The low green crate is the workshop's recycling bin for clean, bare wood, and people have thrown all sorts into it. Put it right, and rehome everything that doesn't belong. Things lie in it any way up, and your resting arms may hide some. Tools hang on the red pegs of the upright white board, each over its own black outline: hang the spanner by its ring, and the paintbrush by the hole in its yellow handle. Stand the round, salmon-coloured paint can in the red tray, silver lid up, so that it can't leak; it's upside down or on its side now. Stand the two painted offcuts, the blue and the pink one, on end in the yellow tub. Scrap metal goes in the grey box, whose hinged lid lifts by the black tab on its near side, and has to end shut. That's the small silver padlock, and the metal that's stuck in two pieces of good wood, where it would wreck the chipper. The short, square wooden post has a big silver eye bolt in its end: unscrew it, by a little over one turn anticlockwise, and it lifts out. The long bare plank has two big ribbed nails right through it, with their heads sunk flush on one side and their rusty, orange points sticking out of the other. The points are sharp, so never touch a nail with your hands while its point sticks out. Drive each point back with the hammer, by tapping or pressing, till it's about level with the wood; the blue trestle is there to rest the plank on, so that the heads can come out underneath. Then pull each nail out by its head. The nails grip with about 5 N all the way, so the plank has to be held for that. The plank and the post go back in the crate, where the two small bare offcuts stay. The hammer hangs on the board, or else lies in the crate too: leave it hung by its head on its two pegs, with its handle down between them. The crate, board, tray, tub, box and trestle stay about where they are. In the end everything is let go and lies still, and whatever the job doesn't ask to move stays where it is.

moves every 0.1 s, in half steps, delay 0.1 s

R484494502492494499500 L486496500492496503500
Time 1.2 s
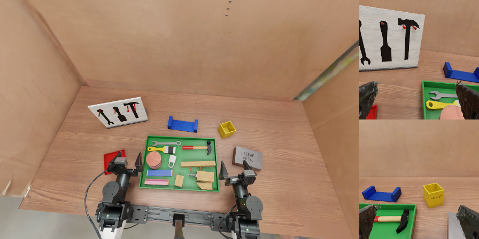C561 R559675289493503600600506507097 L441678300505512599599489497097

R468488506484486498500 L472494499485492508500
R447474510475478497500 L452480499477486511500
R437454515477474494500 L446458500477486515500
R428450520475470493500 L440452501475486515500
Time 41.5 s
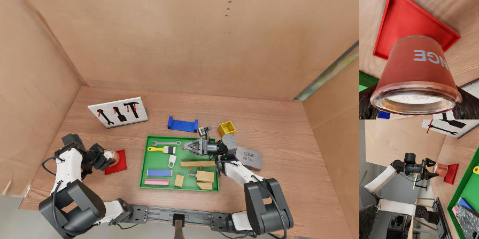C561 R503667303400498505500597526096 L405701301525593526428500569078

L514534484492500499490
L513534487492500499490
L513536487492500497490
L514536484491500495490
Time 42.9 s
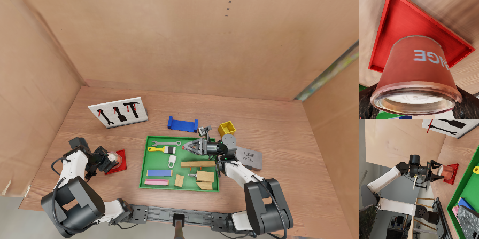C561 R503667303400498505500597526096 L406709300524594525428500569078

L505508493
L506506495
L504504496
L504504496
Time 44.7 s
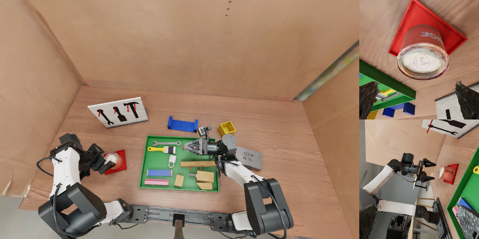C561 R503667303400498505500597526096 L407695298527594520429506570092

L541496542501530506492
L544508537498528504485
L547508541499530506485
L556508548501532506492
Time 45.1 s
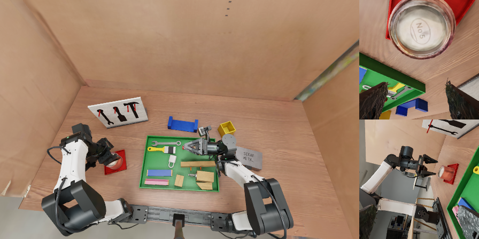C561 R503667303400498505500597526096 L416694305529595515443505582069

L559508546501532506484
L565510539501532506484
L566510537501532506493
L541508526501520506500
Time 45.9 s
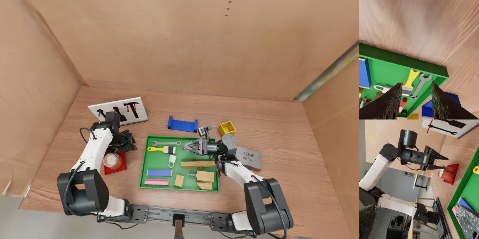C561 R503667303400498505500597526096 L439697315530595505474503597037

L550510517501518506500
L558510516501520506500
L574512516501526506500
L552512514500518504500
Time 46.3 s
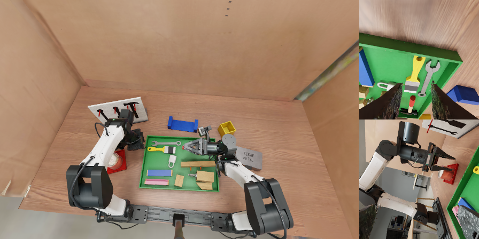C561 R503667303400498505500597526096 L451698317529596500488504599036

L543520509500516504500
L539526504501514506500
L542528501499514506500
L536528496498510504500
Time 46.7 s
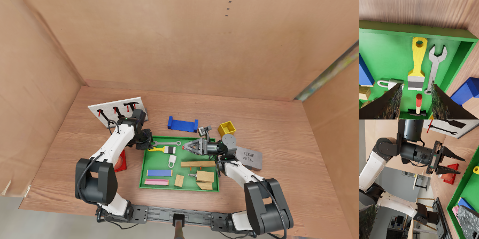C561 R503667303400498505500597526096 L460701318528596497499503600036

L518522498498506504500
L508524495496502504500
L503530492494502505500
L505534489494502505500
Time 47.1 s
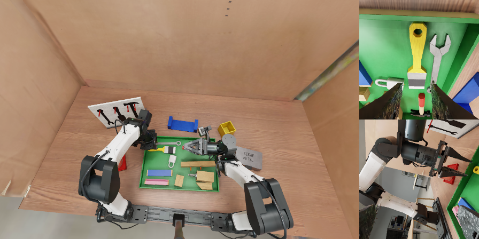C561 R503667303400498505500597526096 L465703318528596497503502600036

L504536485492502505500
L500530486492500505500
L497516490496500502500
L498502496500500502500
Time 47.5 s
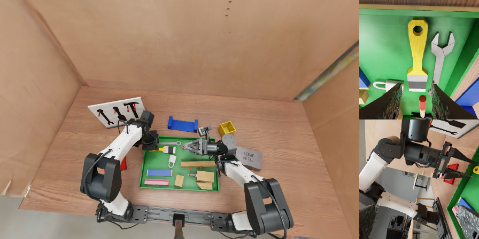C561 R503667303400498505500597526096 L466705318528596496504503600036

L498502496
L498502496
L498502496
L498502496
L496502496
L496502496
L498502496
L498500496
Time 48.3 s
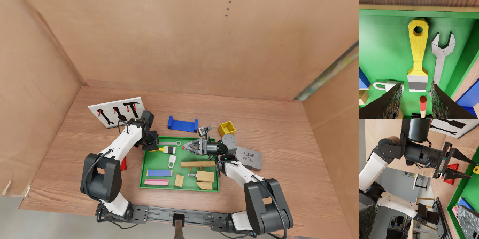C561 R503667303400498505500597526096 L466705318527596496504503600036

hold
hold
hold
hold
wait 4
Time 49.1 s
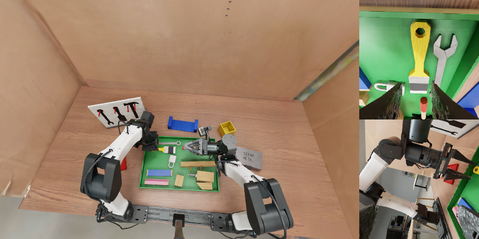C561 R503667303400498505500597526096 L466706317527596496504503600036

hold
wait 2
L502520504
L505538506
L506552501
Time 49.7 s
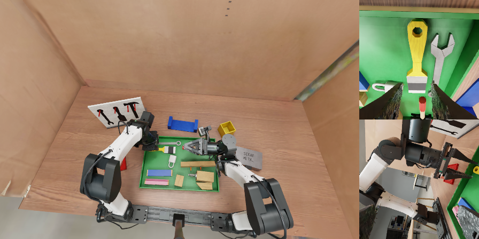C561 R503667303400498505500597526096 L466706318527596498504501600036

L508560495494498503500
L505556491490498503500
L505552487490498503500
L503546492492500503500
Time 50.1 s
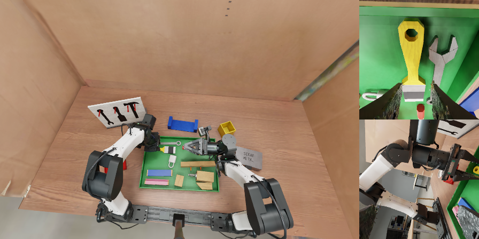C561 R503667303400498505500597526096 L468712319528596500504499600036

L503544492490500503500
L503540492490500503500
L503538490490500503500
L503536488490500503500
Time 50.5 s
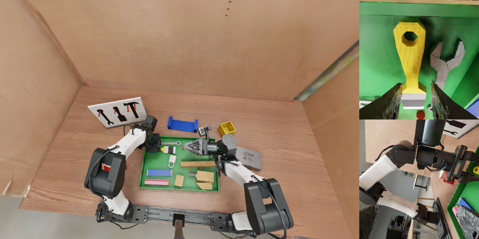C561 R503667303400498505500597526096 L469715319527596500504499600036

L500536486490498503500
L499526490492498501500
L499516492494500501500
L499514494
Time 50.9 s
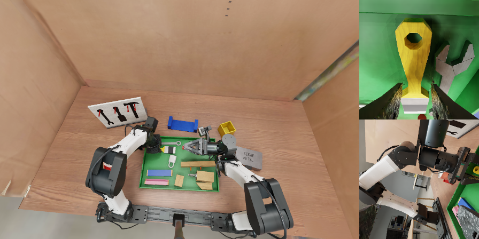C561 R503667303400498505500597526096 L469717318527596499503500600036

L499514494
L499514494
L499514494
L499514494
L499514494
L500512496
L500512496
L500512496
L500510496
L500510496
L500510496
L500510496
L500510496
L500508496
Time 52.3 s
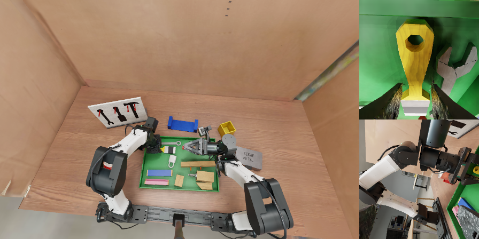C561 R503667303400498505500597526096 L469718318527596498503501600036

L500504498
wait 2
L500504500
L500506498
L500504500
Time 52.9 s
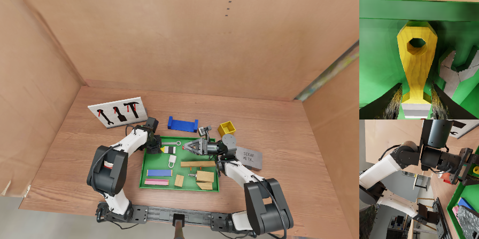C561 R503667303400498505500597526096 L469719318526596497503502600036

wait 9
L500500500
L500494500
L500494500500500500463
L500494500500500500463
L500494502500500500485
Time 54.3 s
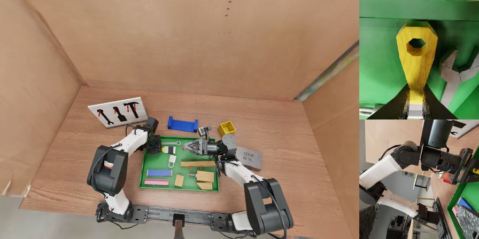C561 R503667303400498505500597526096 L469719317527596497503503600016

L500496502500500500484
L500494502500500500484
L500494502
L500494502
L500494502
L500494502
L500494504
L500494504
L500494504
L500494504
L500494504
L500494504
L500496504
L500496504
L501496506
L501496506
L501494506
L501496506
L501496506
L503496506
L501496506
L501496506
L501496506
L501496506
L503496506
L501496506
L501496506
L500496504
L501472506
L501446506504500502490
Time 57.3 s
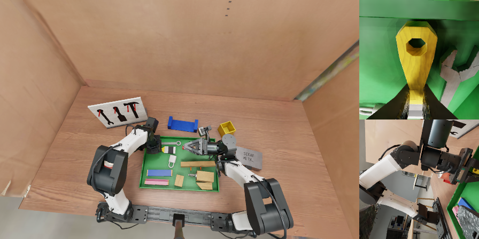C561 R503667303400498505500597526096 L469719317526596496503504600016

L499420510508500499490
L496398517512500499490
L489394525522504500490
L484402534528510499490
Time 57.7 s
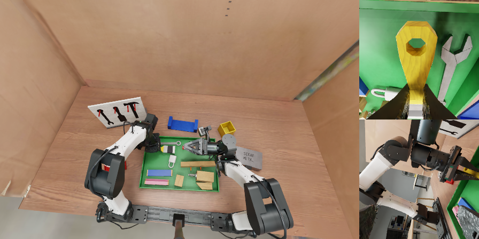C561 R503667303400498505500597526096 L468709316525597494504506600016

L474422539536518502490
L467436546543526505490
L457444545545530511490
L453446546548532515490
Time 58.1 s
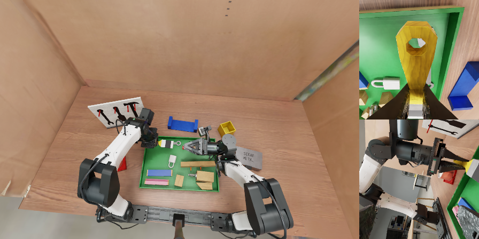C561 R503667303400498505500597526096 L466698322525597507512490599016

L448446540546534519490
L445448532543534521490
L445452526541532526490
L444456524539532528490
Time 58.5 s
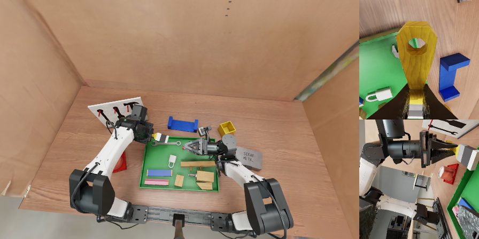C561 R503667303400498505500597526096 L459689330520594526529469591016

L444458520540532530490
L442460521538530532490
L439462517536528536490
L439464517536528538490
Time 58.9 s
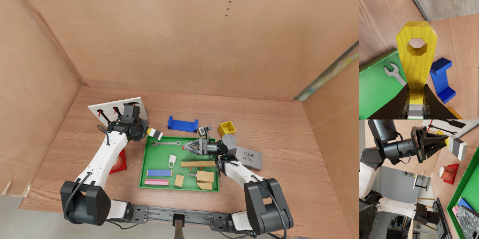C561 R503667303400498505500597526096 L452682335514589543546456577016

L437470515535526540490
L437474513533524543490
L437482511531522545490
L435486509529520547490
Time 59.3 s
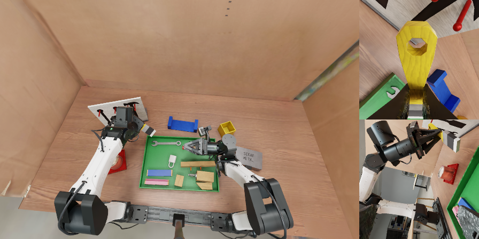C561 R503667303400498505500597526096 L445677339505581559563452561016

L434492505528518549490
L434496501526516551490
L433502495524514552490
L433506491522512554490
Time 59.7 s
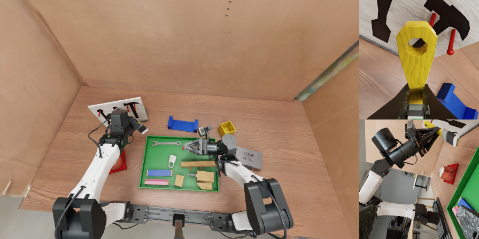C561 R503667303400498505500597526096 L437676342495570572578458547016

L432510485520510554490
L434514481518508556490
L435518473516504557490
L436520467514502557490
